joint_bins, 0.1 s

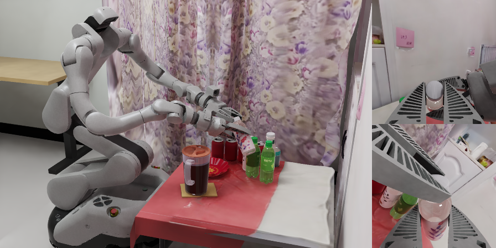R joints -34 -23 -36 -107 -20 -33 23, 675 38 249, 78 49 -40, 62 -47 63, 71. L joints 44 52 32 -112 -46 1 1, 630 62 316, 82 -57 -10, -57 -82 0, 42. Camera 1035 -1660 930, -33 88 -34, 94 35 0

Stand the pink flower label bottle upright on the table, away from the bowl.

128 128 128 128 128 128 128 95 128 128 128 128 128 128 128 78
